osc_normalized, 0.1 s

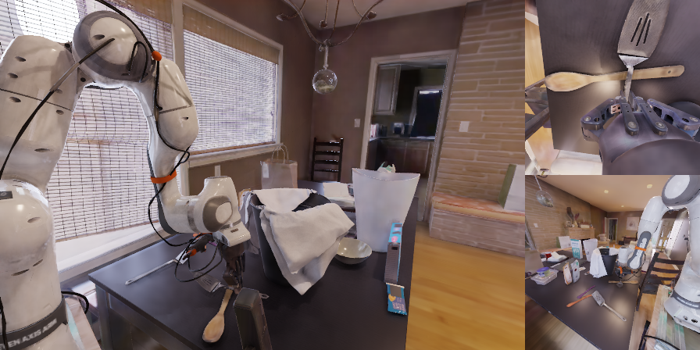R 456 -71 36, 9 -16 -98, 85 52 -1, 15. Camera 14 -598 537, 70 69 -21, 70 -71 2

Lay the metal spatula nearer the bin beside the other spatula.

[0.000, 0.000, 0.000, 0.000, 0.000, 0.000, 1.00]
